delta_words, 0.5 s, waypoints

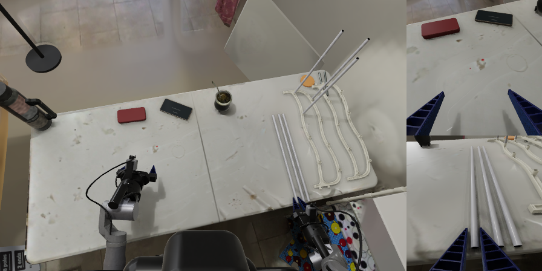R 525 1208 140, -14 44 89, 99 0 15, 22. L -219 1102 272, 11 62 78, 99 -4 -11, 103. Camera 1216, 5 93 36, 100 -5 0

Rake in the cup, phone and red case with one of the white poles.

R right 2 away 4 tipaway 0 close 1
